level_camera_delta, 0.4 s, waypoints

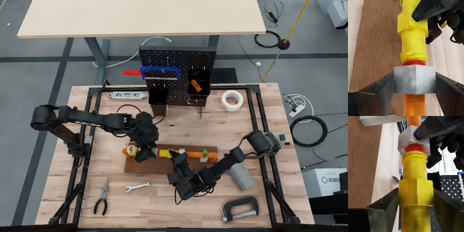R -37 917 264, -60 12 79, 1 -99 15, 37. L -112 915 271, 55 75 -37, -6 -40 -91, 42. Camera 1029, -3 89 45, 100 3 0

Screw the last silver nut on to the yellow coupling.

R500500500500500500482 L504501500463501502487
